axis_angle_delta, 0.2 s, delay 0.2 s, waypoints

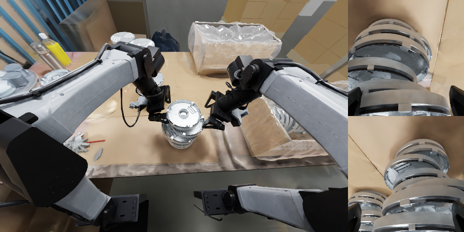R 292 -155 168, 14 40 -91, -95 30 -1, 98. L 320 4 167, -4 -41 -91, 99 -11 1, 98. Camera 52 2 548, 54 -5 -84, -6 -100 3

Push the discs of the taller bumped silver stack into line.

right position: -1.1 1.9 -0.6; rotation: -0.24 0.35 0.90 4.4
left position: -1.5 -1.5 -0.6; rotation: 0.49 0.28 -0.82 3.3
